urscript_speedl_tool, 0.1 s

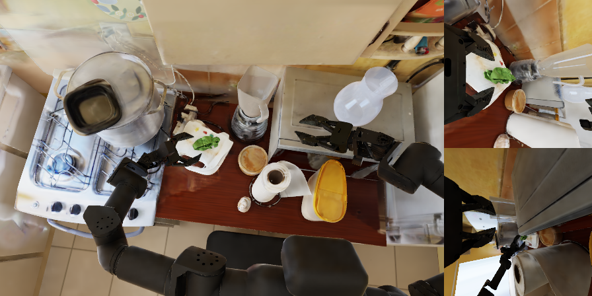R 254 871 344, -78 46 43, -48 0 -88, 37. L -100 1136 365, 77 47 44, 43 13 -89, 78. Camera 1244, 0 96 30, 100 0 0

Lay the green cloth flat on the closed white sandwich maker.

speedl(in_tool([0.000, 0.000, 0.000, 0.00, 0.00, 0.00]), a=5) # right
rq_move(158) # right
speedl(in_tool([-0.004, 0.005, 0.001, -0.01, -0.02, 0.00]), a=5) # left
rq_move(1) # left
